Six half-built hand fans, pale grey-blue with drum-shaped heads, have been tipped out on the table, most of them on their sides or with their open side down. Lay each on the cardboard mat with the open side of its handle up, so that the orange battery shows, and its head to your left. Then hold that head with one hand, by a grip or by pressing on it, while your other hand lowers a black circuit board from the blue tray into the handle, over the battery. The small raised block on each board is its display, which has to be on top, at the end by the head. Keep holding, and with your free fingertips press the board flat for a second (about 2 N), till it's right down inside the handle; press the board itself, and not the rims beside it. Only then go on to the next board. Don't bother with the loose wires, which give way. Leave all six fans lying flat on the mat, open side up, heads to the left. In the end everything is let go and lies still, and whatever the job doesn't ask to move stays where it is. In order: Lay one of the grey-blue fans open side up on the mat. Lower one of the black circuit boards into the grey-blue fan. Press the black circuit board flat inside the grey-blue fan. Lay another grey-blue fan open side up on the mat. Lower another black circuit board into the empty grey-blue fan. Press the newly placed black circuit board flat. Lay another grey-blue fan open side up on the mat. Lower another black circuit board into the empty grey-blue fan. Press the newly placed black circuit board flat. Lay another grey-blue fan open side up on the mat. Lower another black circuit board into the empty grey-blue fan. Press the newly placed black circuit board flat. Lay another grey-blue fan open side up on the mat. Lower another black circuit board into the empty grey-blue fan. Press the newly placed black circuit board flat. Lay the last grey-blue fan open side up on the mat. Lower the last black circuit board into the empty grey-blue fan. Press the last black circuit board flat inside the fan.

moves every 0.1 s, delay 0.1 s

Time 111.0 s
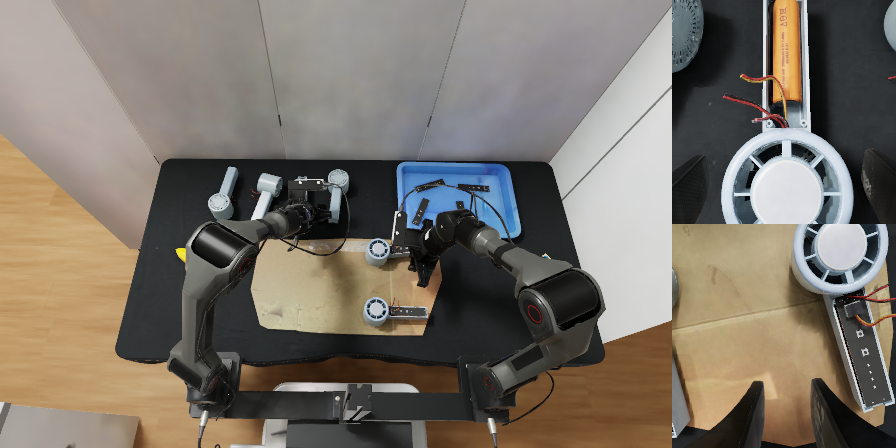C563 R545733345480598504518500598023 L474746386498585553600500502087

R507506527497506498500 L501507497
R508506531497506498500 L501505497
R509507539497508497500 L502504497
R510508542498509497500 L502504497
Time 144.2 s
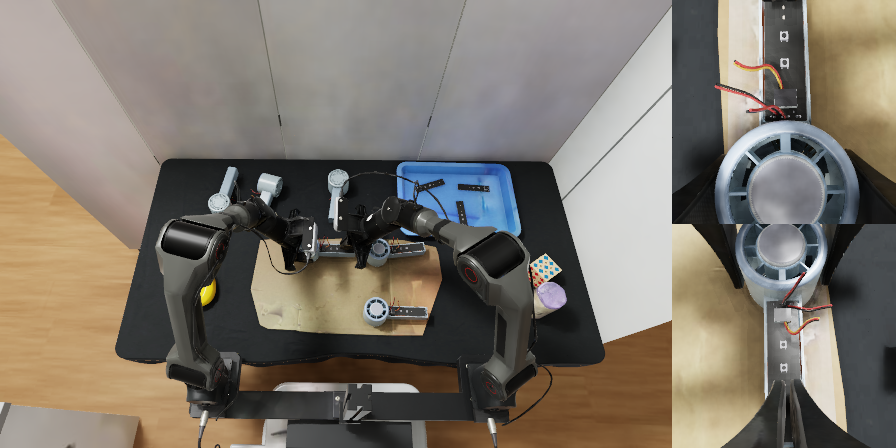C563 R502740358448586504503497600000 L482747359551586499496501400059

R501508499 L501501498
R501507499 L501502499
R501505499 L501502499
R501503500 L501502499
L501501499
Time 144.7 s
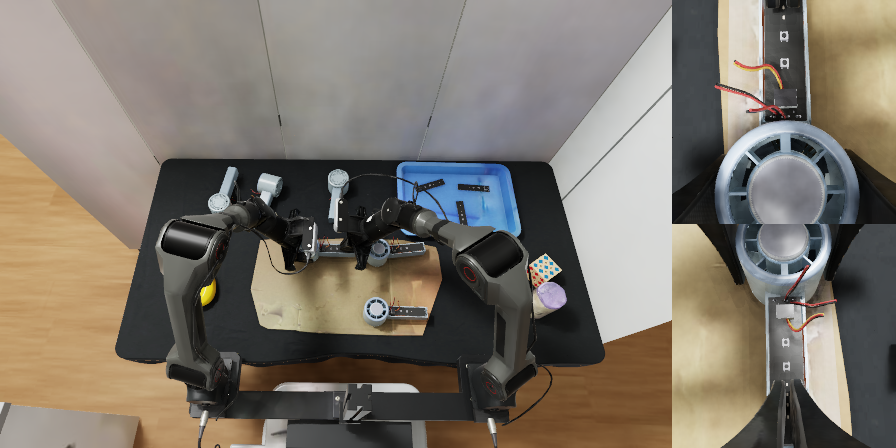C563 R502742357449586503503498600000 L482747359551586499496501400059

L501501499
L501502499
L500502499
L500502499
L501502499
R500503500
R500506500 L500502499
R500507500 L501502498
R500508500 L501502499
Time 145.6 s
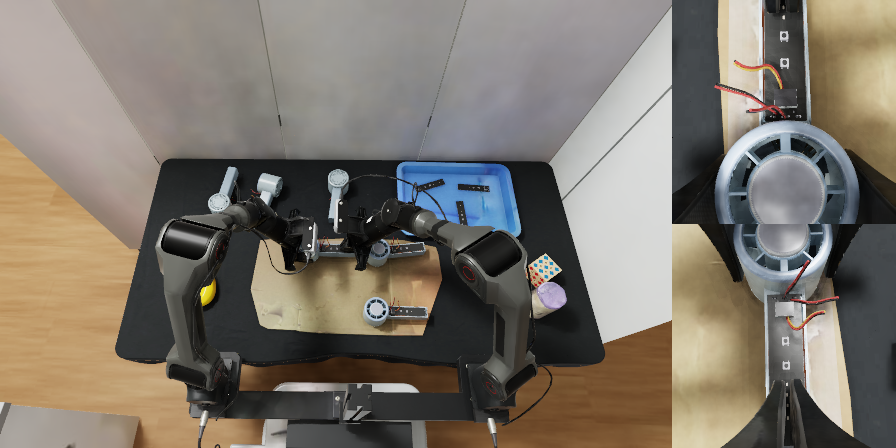C563 R502743358449586503503498600000 L482747359551586499496501400059

R500508500 L500501499
R501510499 L501501498
R502511499 L501502499
R502512498 L501502499
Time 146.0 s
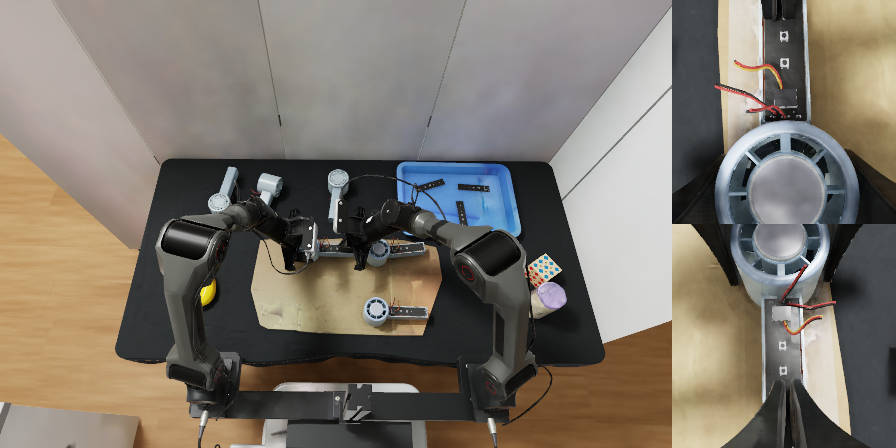C563 R501743358448585504503497600000 L482747359551586499496501400059

R503511498
R503511497
R503511497 L501501499
R503511497 L501501499
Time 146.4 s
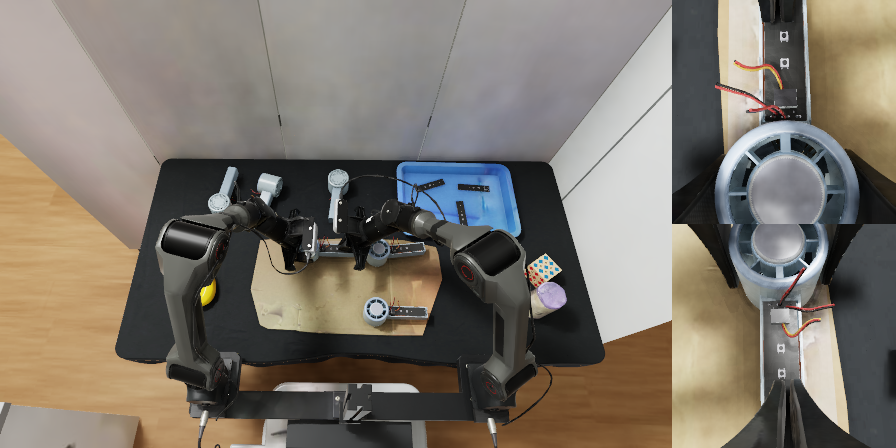C563 R501743358447585505503496600000 L482747359551586499496501400059

R504511497 L501502499
R504510497 L501501499
R503510497
R503510497
R503510497 L500502499
R503509497
R503509497
R503509497
R503509497 L500501499
R503509497 L500501499
R503509497 L500502499
R503509497 L500502499
R503509497
R503509497
R503509497 L501501499
R503509497 L500501499
R503509497 L500501499
R503509497
R503509497
R503509497
R503509497
R503503497 L500502499
R503497497
R503488497
R503478498499500499500
R504470503500504498540 L500501499
R502461509502508498540 L500501500499500499490
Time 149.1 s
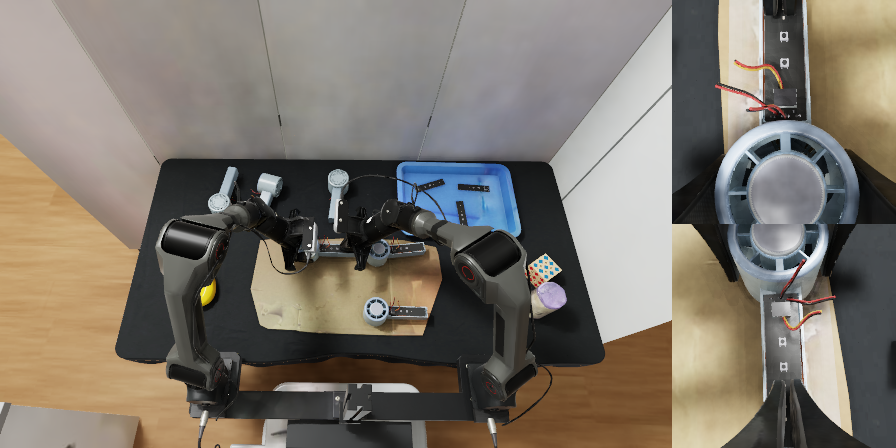C563 R502743358449586504504498600000 L482747359551586499496501400059

R500460520504516498540 L500501500499500499529
R500464526506520498540 L499501500500500499529
R499469527506523498540 L499500500500500500524
R499471529507524499526 L500494501501501499506
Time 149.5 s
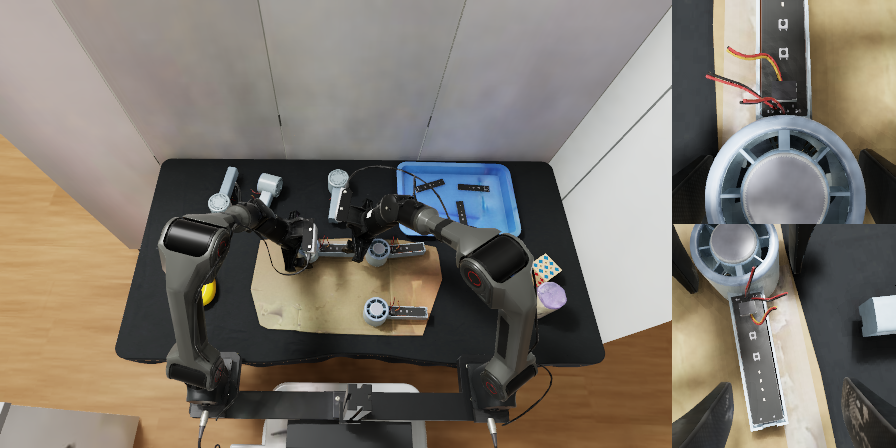C563 R505737363457589512522497598067 L481749359551586498497500400083

R499471531509525500509 L500491501
R499471532509525501500 L500489501
R498472532510525503500 L499479500
R498473532510524503500 L498469500
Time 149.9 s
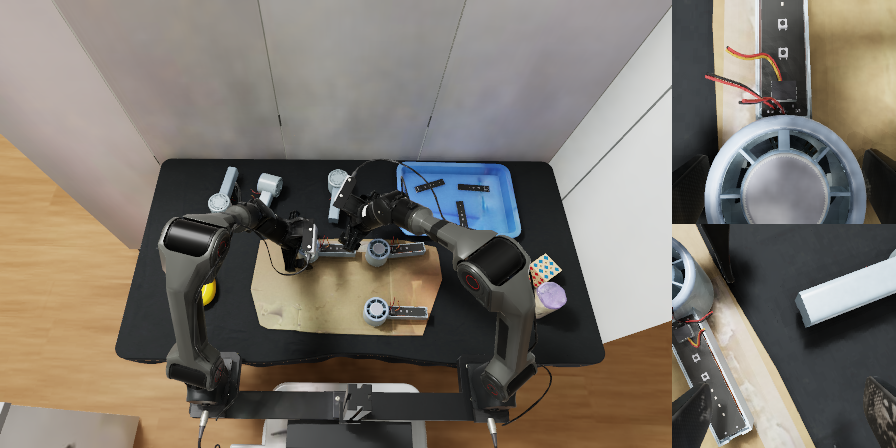C563 R506734371467590528547490588084 L481749359551586498496500400086

R497477531510524504500 L495459500
R497481531509524505500 L494454500
R497484530510524506500 L494451498500498499500
R496485530510524507500 L495451496499497499500
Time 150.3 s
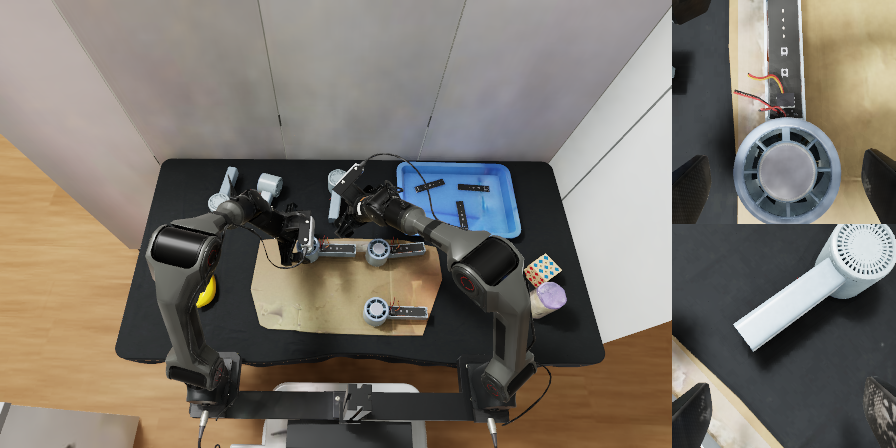C563 R507732379476587543569484571084 L480738359552585498496501400086

R494485530511523508500 L499452492496491497500
R493485530512523509500 L503453489493486495500
R492485530513522510500 L506455487490482494500
R491485529513521511500 L507459485489481493500
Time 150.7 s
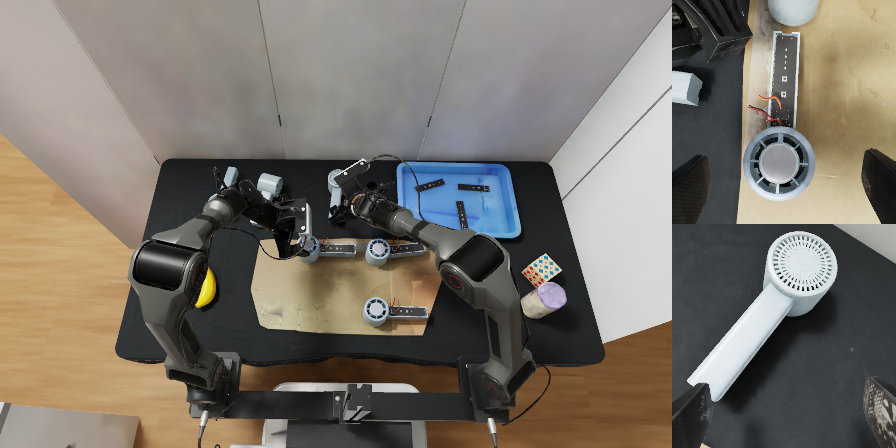C563 R507733387484582554584482551084 L480725357554584500504498400086

R492484522510514509500 L506471488492486495500
R491484520510512510500 L506475488492487495500
R491484519509511510500 L506477488492487495500
R490485518510512510500 L506476487491487494500
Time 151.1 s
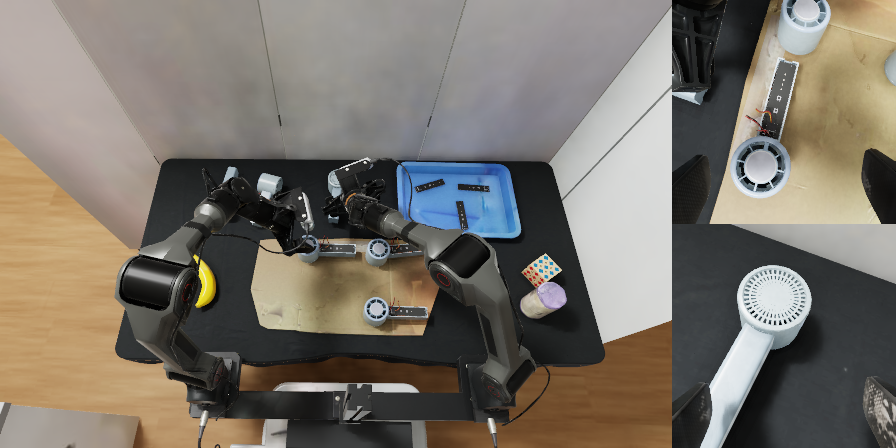C563 R506734394490575565594486531084 L481714355558581504524487404086

R491484514508508508500 L506482489494492496500
R492483511507506507500 L505485490495493496500
R493482511507505506500 L505486491495494496500
R493482511507505506500 L505486491495494496500
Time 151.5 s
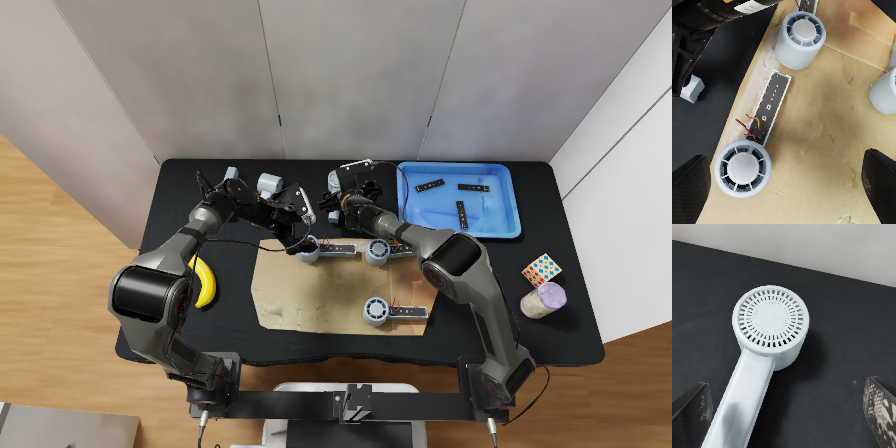C563 R504735397491571569597491522084 L482710353561579505533481407086

R493483510507505506500 L505486491495494497500
R493483510506505506500 L504486491496495497500
R493483509506504505500 L504488492496496497500
R493482508506503505500 L504489492497496497500
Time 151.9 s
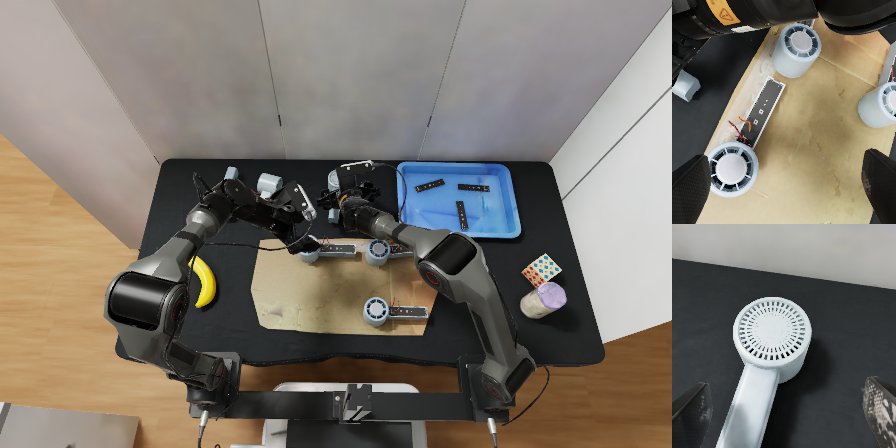C563 R503735399491569572598495517084 L483707352562578506539476411086

R494481507505502504500 L504490492497496497500
R495481506505502503500 L503491493498498498500
R495481505504501502500 L503493495
R496481505504501502500 L502494496
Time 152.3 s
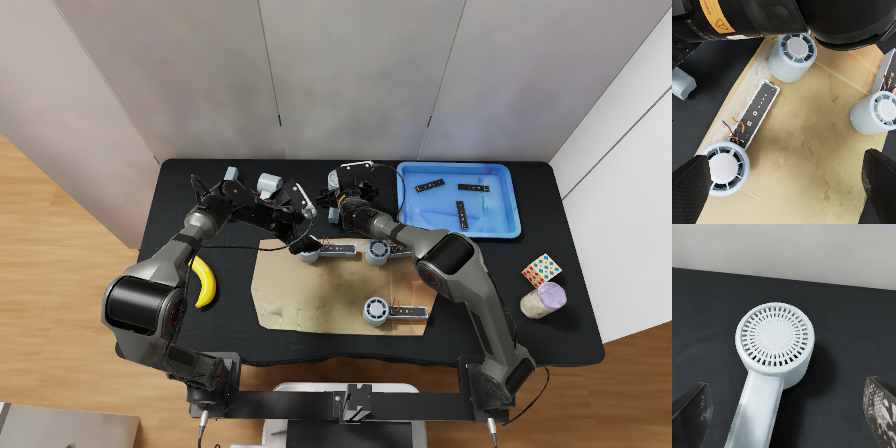C563 R503736400491567574599497515084 L484705351564577507542472414086

R497482505504501502500 L502494496
R498484504503501501500 L502494496
R500487503 L502494496
R500490502 L502495497
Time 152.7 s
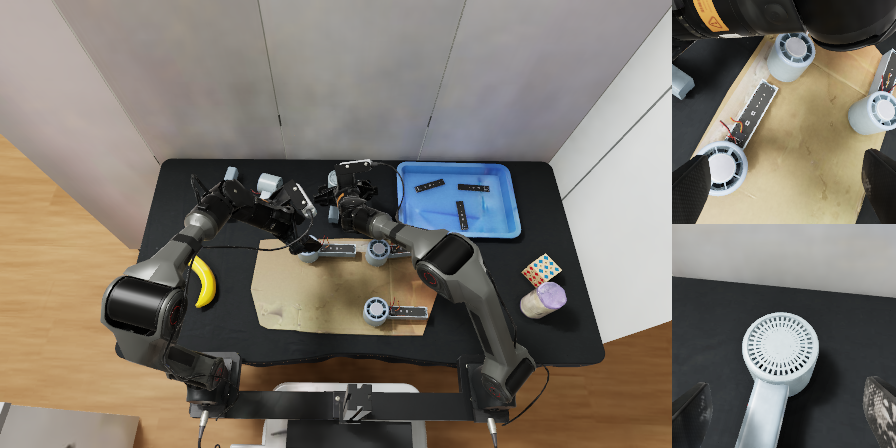C563 R501733401490566575599498515084 L484705350564577506542472414086

R500493501 L501497498
R500497500 L501498499
hold
hold
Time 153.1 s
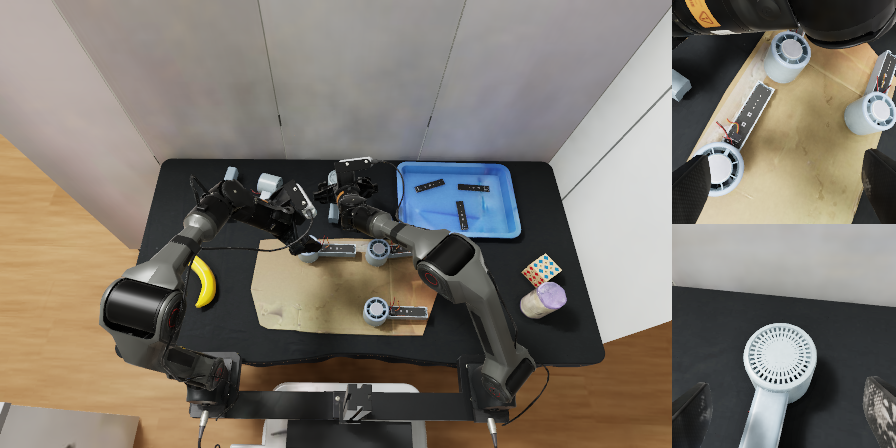C563 R501731401490564576599498514084 L484704350564576506542472414086

hold
hold
R497510509501500501500 L508488495496495496500
R494519518 L516477489492491491500
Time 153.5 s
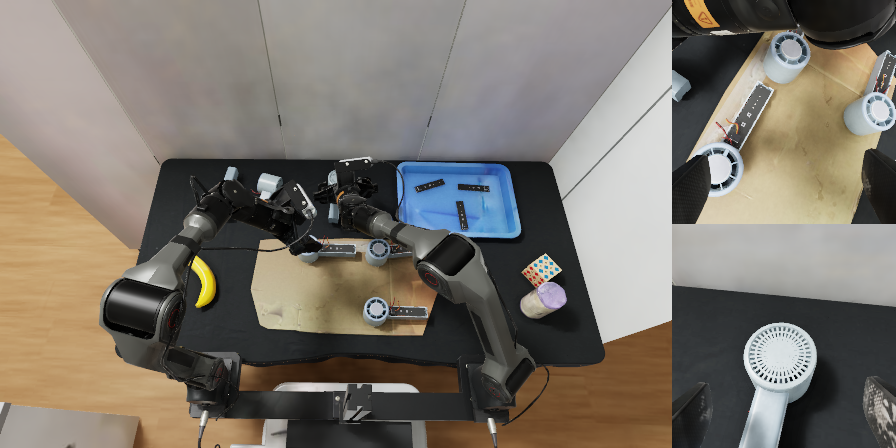C563 R501731402490564576599498514084 L485704349564576506542471414086

R494522519502500501500 L516476488491491491500
R496528521 L518473486489491489500
R498530524 L520471485487491488500
R499524520 L516477489490493491500
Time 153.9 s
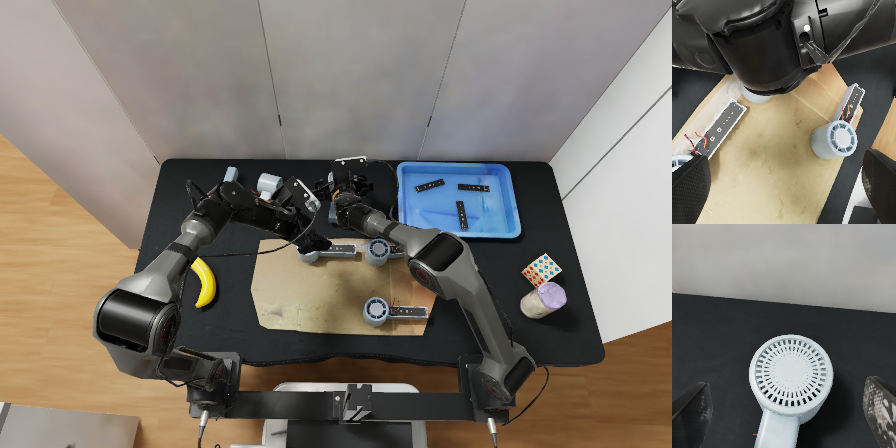C563 R499736407490562578599498514084 L490695346572570506547458422086

R500521516 L517475488489492490500
R499520514 L519471488487492488500
R499517511 L521466485484491486500
R501515507 L522463484483491485500
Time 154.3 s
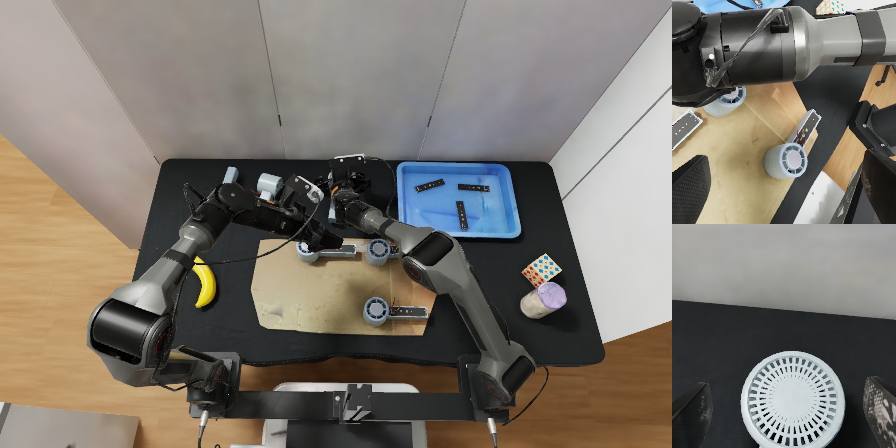C563 R498741412490562578599498514084 L496687341579561504548442434086

R502512504 L522463485482492486500
R501509502 L521462485482493486500
R501509502 L518466487484495488500
R501509502 L515469488485496489500
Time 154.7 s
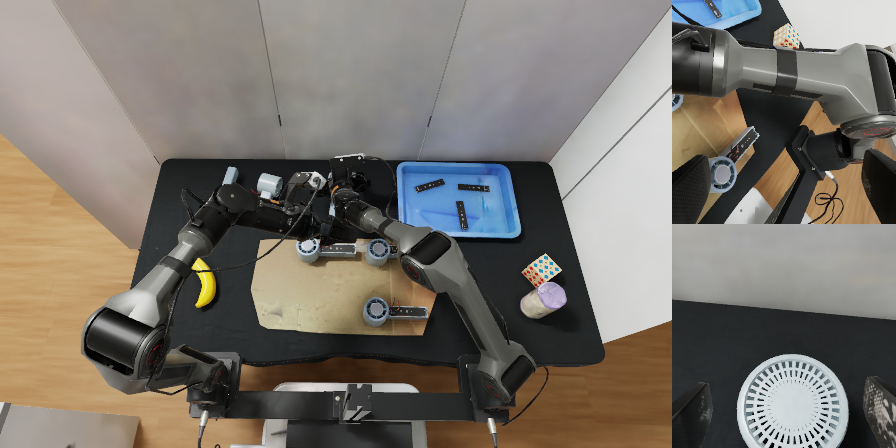C563 R498742413491562578599498514084 L503675336588548500543423452086

R501509502499499500460 L510480493491497493500
R501508501499499500460 L505489496495498496500
R501505501499500500460 L502495500
R501503500500500500460 L501498501
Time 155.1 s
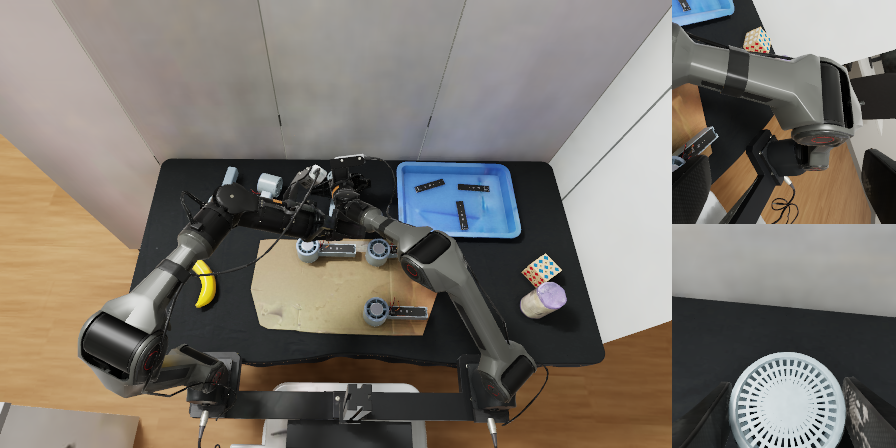C563 R498743413490563577599498514059 L506669333591541498538416462086

R501503500500500500460 L500499502
R500502499500500500460 L500499502
R501500499 L500499502
R501498499
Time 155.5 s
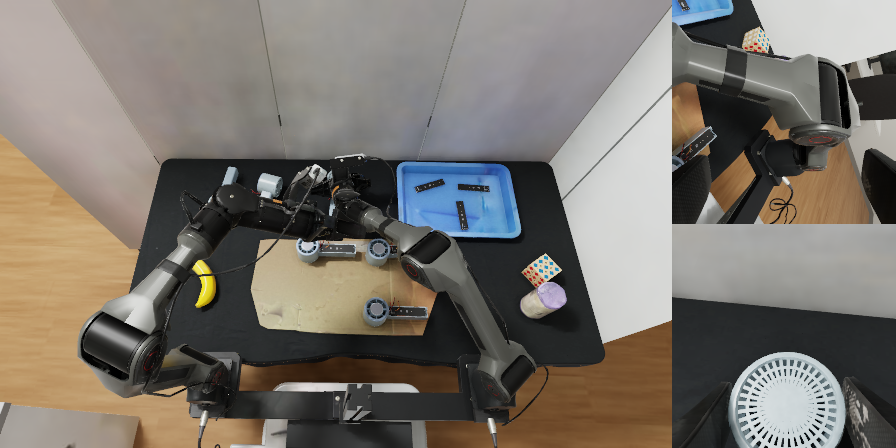C563 R498743414490562577599498515059 L507669333591541498538415462086

R502488498
R502478498
R508466496499497498490
R514453495499494497490
R513455497501494498490
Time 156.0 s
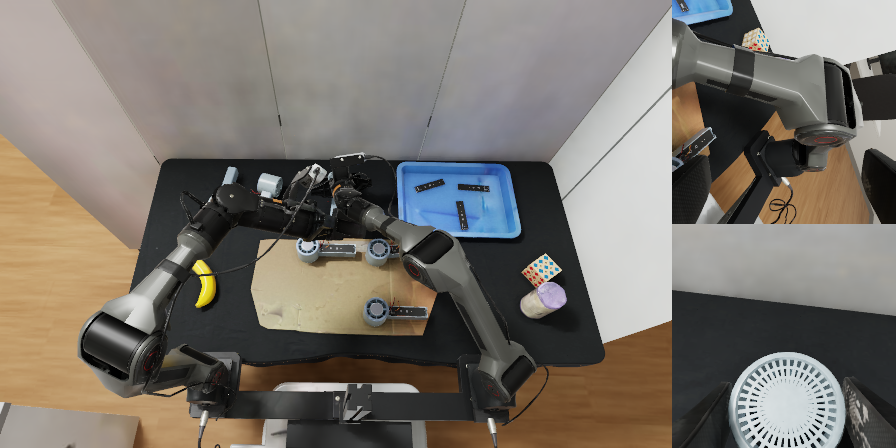C563 R499741412489565575599497517059 L507669333591541498537415462086

R517453496502492497490
R518455492503489497490
R521454488503486495490
R521451486505485495490
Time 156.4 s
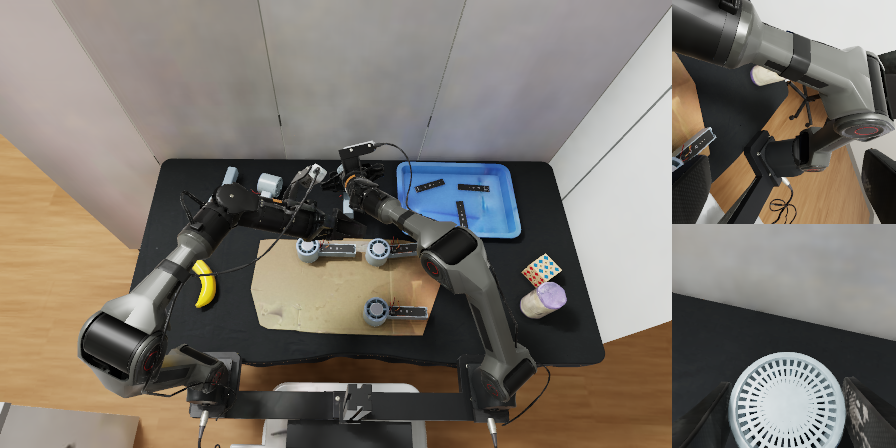C563 R506730410486567573596492526059 L507669333591541498537415462086

R521449485507485495490
R518452485508485496490
R516452484510484495490
R516452482511484495490
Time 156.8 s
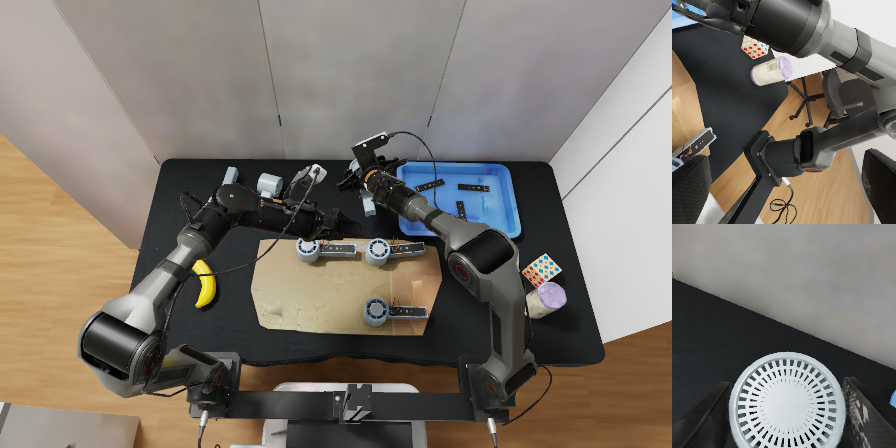C563 R514718405478565573590485541059 L507669333591541498537415462086

R512459484510486496490
R512459482512486495490
R513457480514484494490
R509465484512488496490
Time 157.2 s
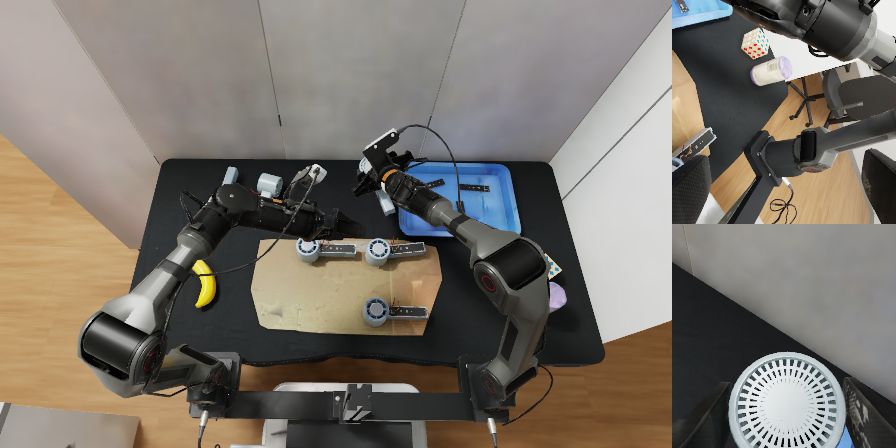C563 R519709400471561574581474553059 L507669333591541498537415462086

R509464484514487495490
R509463480515487494490
R510461476518484491490
R510459475520483490490
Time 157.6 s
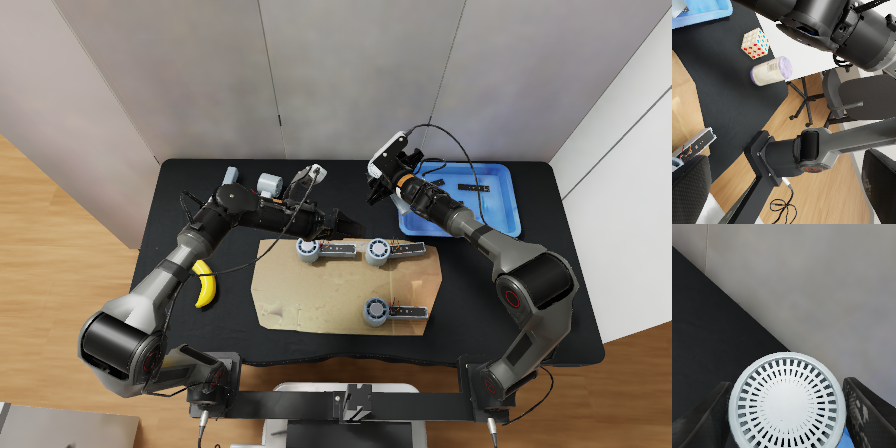C563 R524701394465555576571462560059 L507669333591541498537415462086

R508461475520484490490
R507464474520484490490
R505467473521485490490
R504469473521486490490
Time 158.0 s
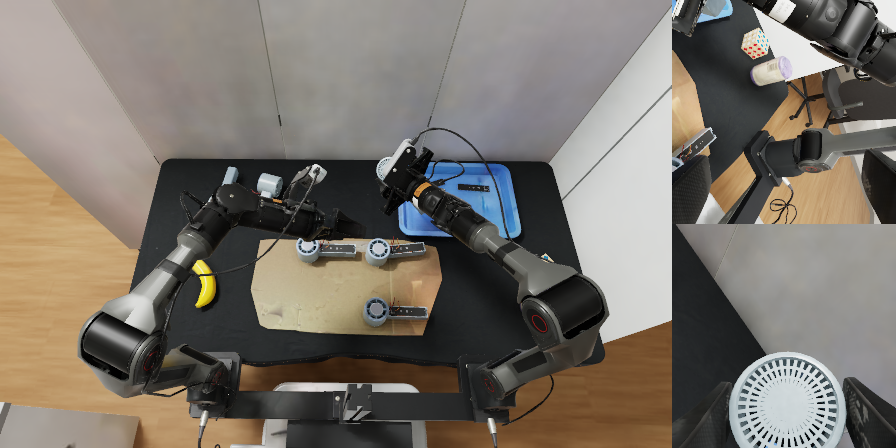C563 R527693386457546578553443563059 L507669333591541498537415462086

R503470473521487490490
R503471474521487491490
R502472474521487490490
R500474473521487490490
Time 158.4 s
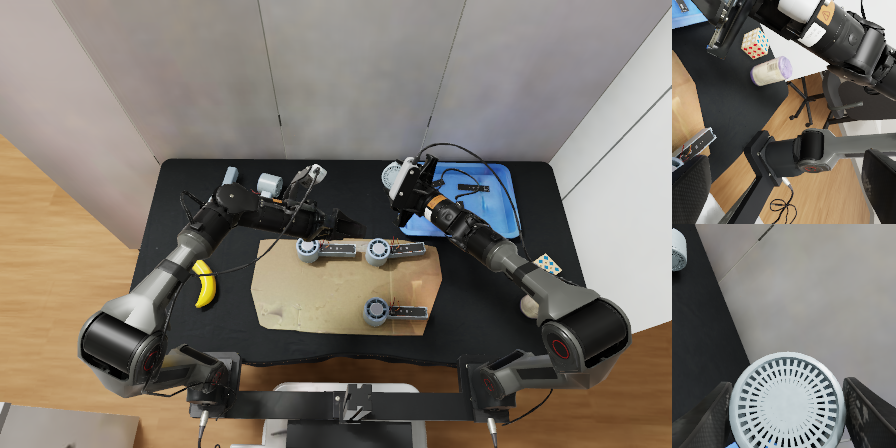C563 R529688379451538579537427558059 L507669333591541498537415462086

R499476473522487489490
R498477472522487489490
R497478472522487489490
R496479472522487489490
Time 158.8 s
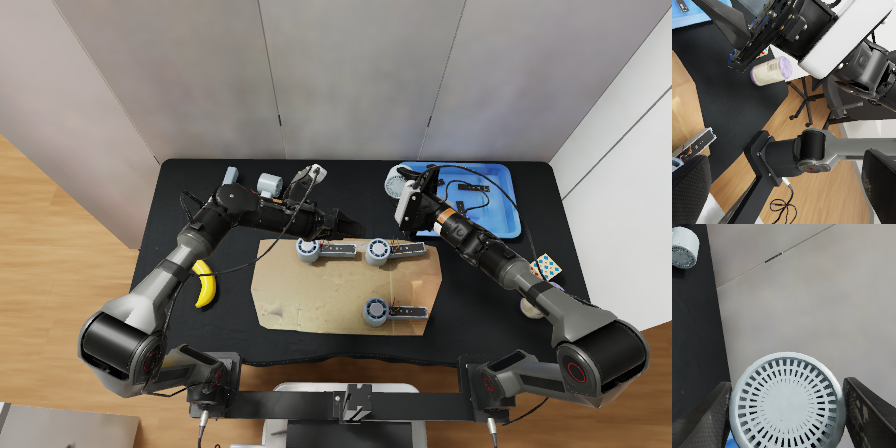C563 R529684370444529577516412545059 L507669333591541498537415462086

R495480472522488489490
R494482472522488490490
R494483472522488490490
R493484471522488490490
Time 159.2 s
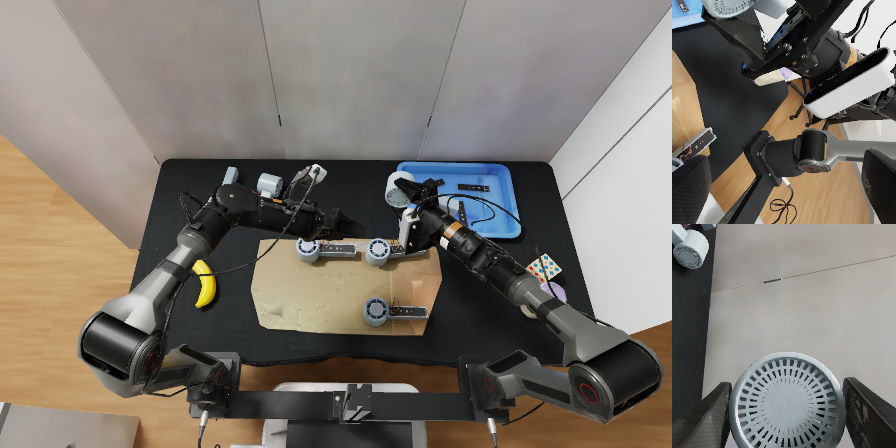C563 R528681362437522574498404527059 L507669333591541498537415462086

R492485470522488490490
R491486470523488490490
R490487470523487490490
R489488469522487490490
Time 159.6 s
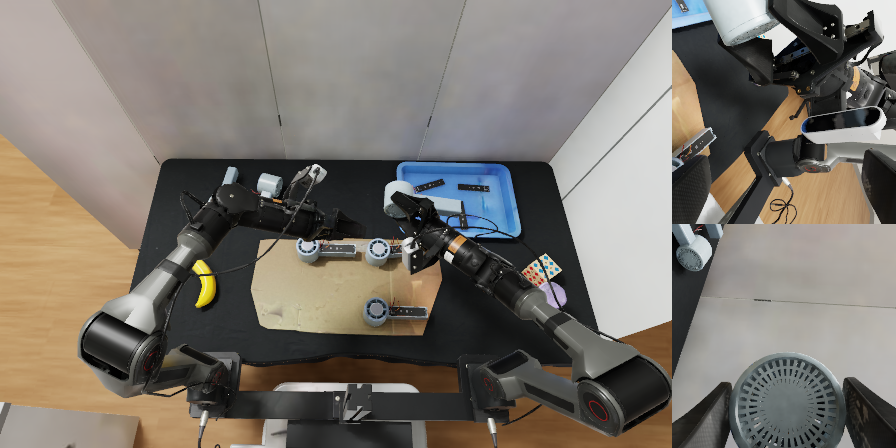C563 R527680354430516570482402505059 L507669333591541498537415462086

R488489468522487491490
R488490468522487491490
R488491468523487491490
R487492467523487491490
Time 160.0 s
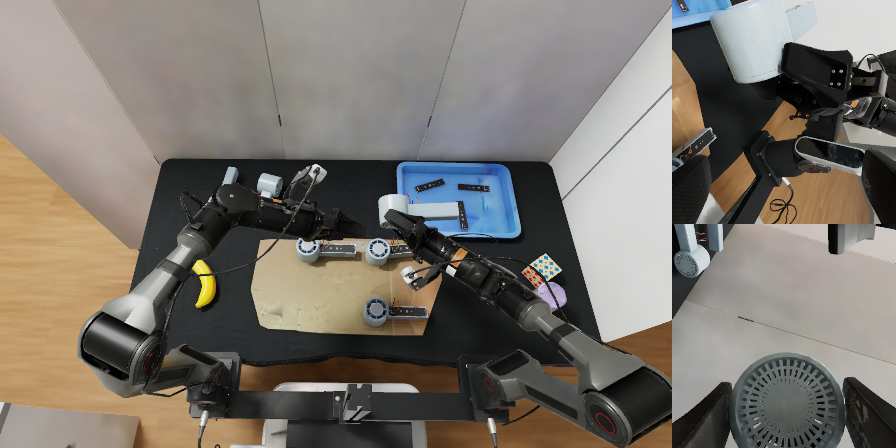C563 R524680346423512563470406481059 L507669333591541498537415462086

R487493468522487492490
R488493470520488494490
R490492476516490496490
R492492479513491497490
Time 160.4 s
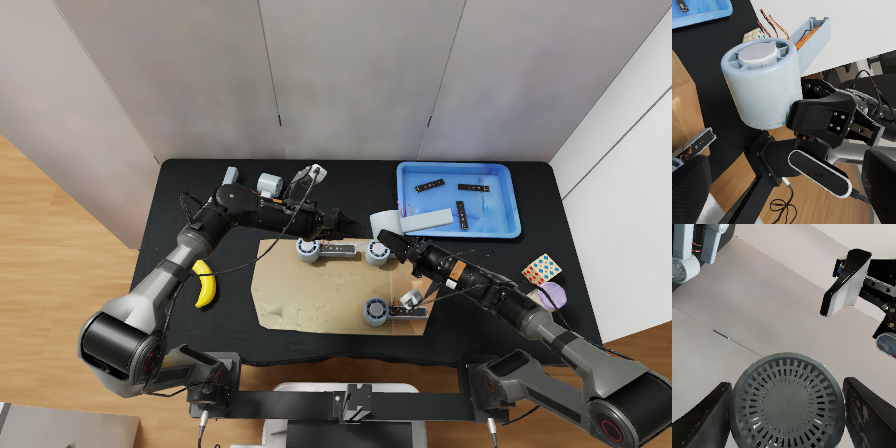C563 R521680338417509555464416459059 L507669333591541498537415462086

R493492481512492498490
R494492482510493499490
R494493484509494499490
R494492485509494499490
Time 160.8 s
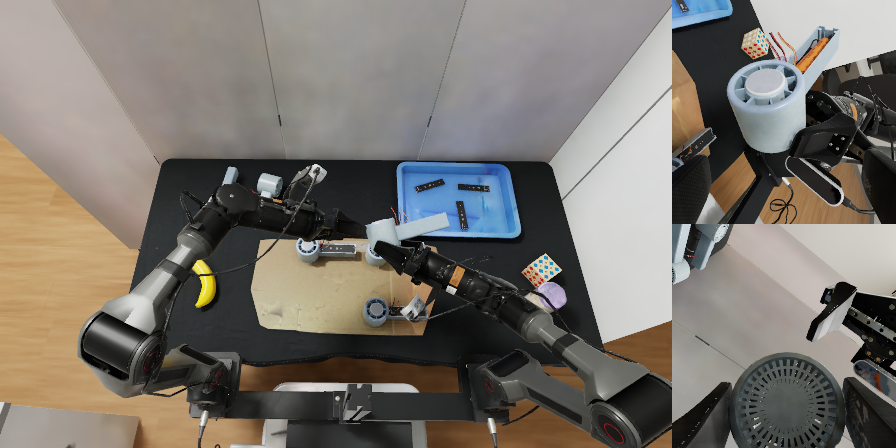C563 R519681334414508550463423449059 L507669333591541498537415462086

R496492488507495500490
R496492488507495501490
R496493487507495501490
R497492489506496501490
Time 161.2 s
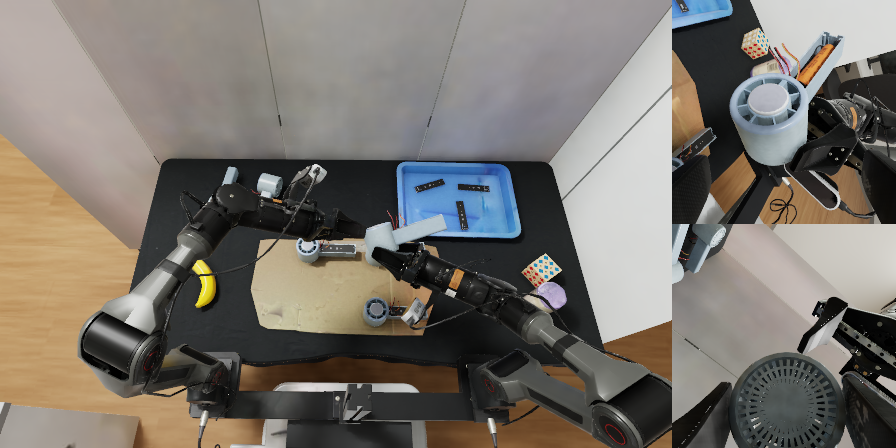C563 R518681331412508547463426443059 L507669333591541498537415462086

R497492491504497502490
R498492493503498502490
R498492493502498502490
R498491494502498503490
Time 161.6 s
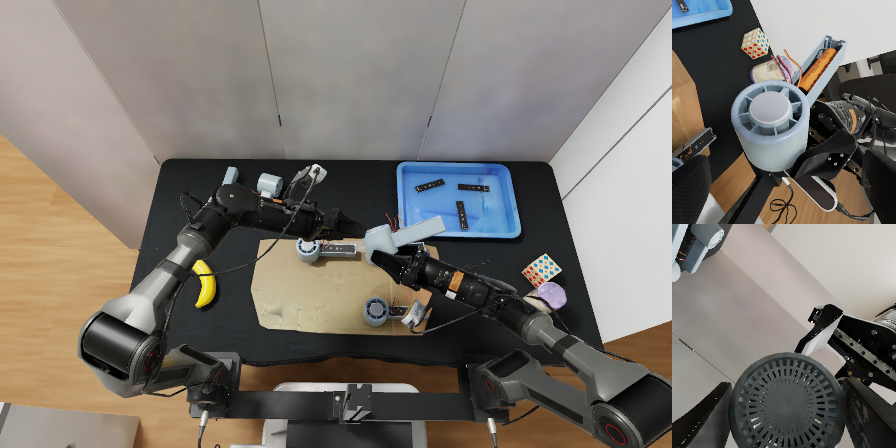C563 R518681330411508545463429440059 L507669333591541498537415462086

R499491494502499503490
R499493496
R499495497
R500497499
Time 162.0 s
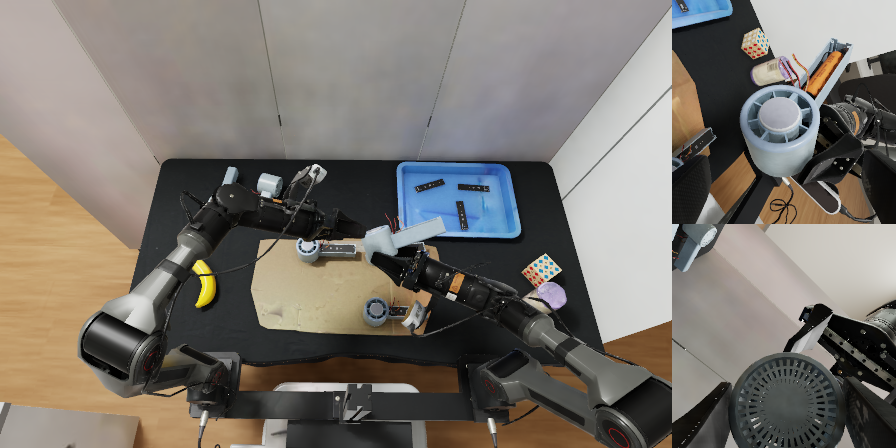C563 R517680329411506544465429439059 L507669333591541498537415462086

hold
hold
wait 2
L513506502500502499500
L526512504499504499500
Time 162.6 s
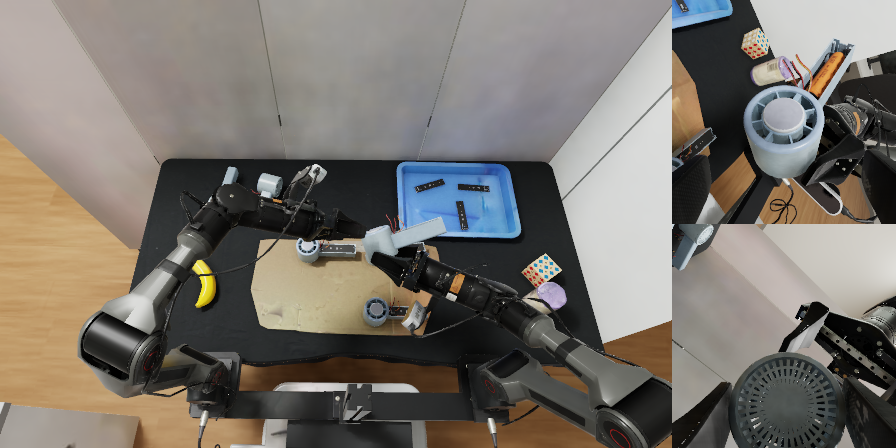C563 R517679329411505544466429439059 L507669333591541498537415462086

L533516504499504499500
L534517503
L528513501
L522509500
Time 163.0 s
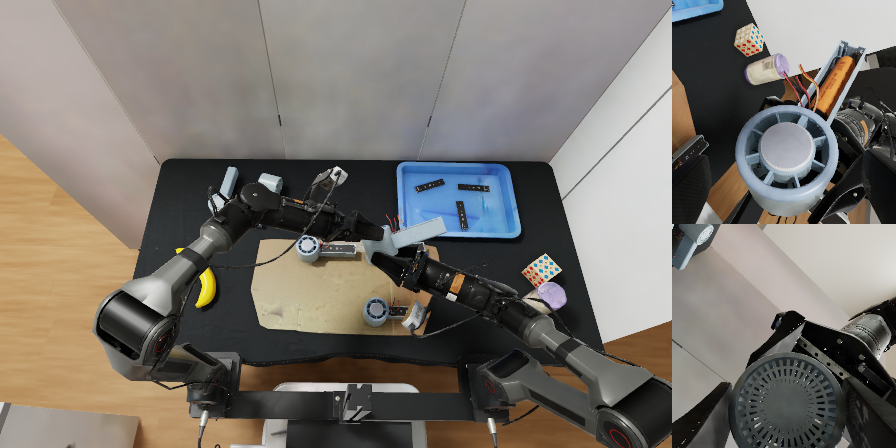C563 R517679329411505544466429439059 L516673334591540494535415461086

L513506500
L508504499
L504503499
L503502499
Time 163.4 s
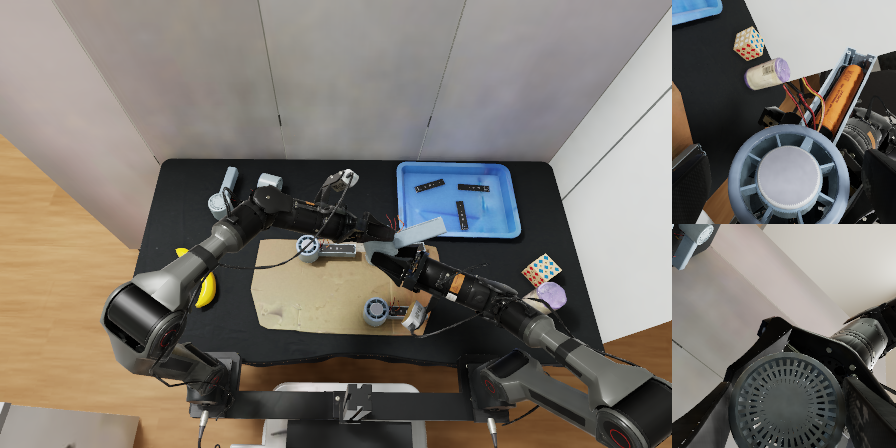C563 R517679329411505544466429439059 L520675334592540495535415461086

L502502499499501500460
L502502499499501500460
L502502499499501500460
L501502499500500500460
